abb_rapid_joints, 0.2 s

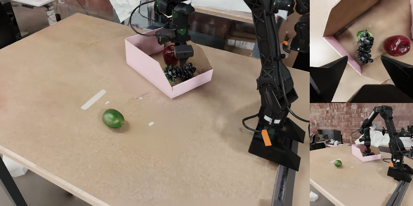R joints -22 119 86 -54 8 -57, 359 -172 115, -1 -15 -99, 57 -81 12, 81. Camera 36 633 607, 36 -68 -64, -88 -48 2
MoveAbsJ [-22.0,118.9,86.1,-54.3,7.9,-56.8], vmax, fine, tool0;
g_MoveTo 80.6;

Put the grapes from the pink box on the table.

MoveAbsJ [-22.1,119.4,86.2,-54.1,7.9,-56.9], vmax, fine, tool0;
